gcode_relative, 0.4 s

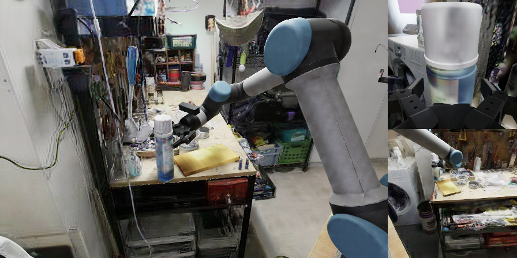R 658 183 160, -1 97 -22, 100 1 0, 84. Camera 72 615 560, 64 -63 -44, -71 -71 -1

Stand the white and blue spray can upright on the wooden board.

G91 G1 X0.0 Y4.5 Z-0.3 A0.0 B0.1 C-0.6 S85.0
